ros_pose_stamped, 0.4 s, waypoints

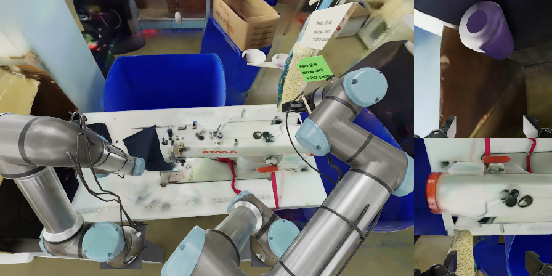R 375 -352 883, 50 -1 -87, -2 100 -2, 88. L 492 603 666, 58 78 -23, -80 60 1, 88. Camera -82 -25 1459, 52 -2 -86, -1 -100 2
right_pose: {position: {x: 0.3750, y: -0.3518, z: 0.8833}, orientation: {x: -0.012, y: 0.966, z: -0.007, w: 0.258}}
right_gripper: {position: 0.0876}
left_pose: {position: {x: 0.4916, y: 0.6026, z: 0.6661}, orientation: {x: -0.349, y: 0.701, z: 0.284, w: 0.553}}
left_gripper: {position: 0.0876}

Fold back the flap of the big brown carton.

left_pose: {position: {x: 0.4782, y: 0.6109, z: 0.6606}, orientation: {x: -0.360, y: 0.690, z: 0.292, w: 0.556}}
